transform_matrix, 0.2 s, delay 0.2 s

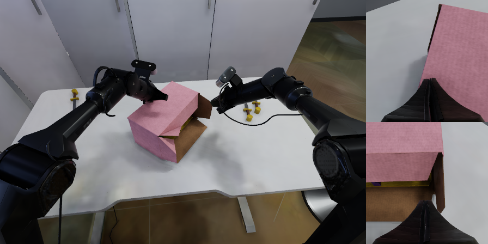R 459 -154 153, 46 55 -69, 77 -63 1, 0. L 504 55 158, 60 -27 -76, -41 -91 -1, 0. Camera -15 -10 607, 65 -5 -76, -7 -100 0
right matrix: 0.436 0.773 0.461 0.459 0.539 -0.635 0.553 -0.154 0.720 0.007 -0.694 0.153; gripper: 0.000
left matrix: 0.690 -0.413 0.595 0.504 -0.316 -0.911 -0.265 0.055 0.651 -0.005 -0.759 0.158; gripper: 0.000

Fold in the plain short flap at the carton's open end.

right matrix: 0.443 0.783 0.436 0.497 0.556 -0.622 0.552 -0.158 0.703 -0.002 -0.711 0.120
left matrix: 0.690 -0.413 0.594 0.504 -0.316 -0.911 -0.265 0.056 0.651 -0.005 -0.759 0.158
